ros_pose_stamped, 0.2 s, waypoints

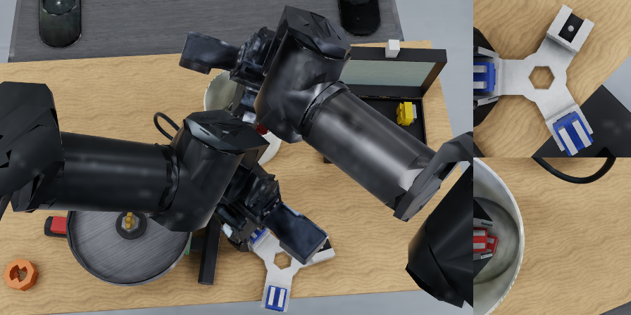R 536 -43 78, 7 31 -95, 97 -26 -1, 27. L 352 -57 32, -12 -12 -99, -69 72 0, 40. Camera 121 -14 895, 39 -3 -92, -7 -100 0
right_pose: {position: {x: 0.5360, y: -0.0425, z: 0.0780}, orientation: {x: -0.784, y: -0.599, z: -0.125, w: 0.103}}
right_gripper: {position: 0.0275}
left_pose: {position: {x: 0.3518, y: -0.0565, z: 0.0322}, orientation: {x: 0.371, y: -0.925, z: 0.031, w: 0.080}}
left_gripper: {position: 0.0399}

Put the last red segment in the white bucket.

right_pose: {position: {x: 0.5382, y: -0.0449, z: 0.0792}, orientation: {x: -0.787, y: -0.597, z: -0.125, w: 0.096}}
right_gripper: {position: 0.0402}
left_gripper: {position: 0.0005}
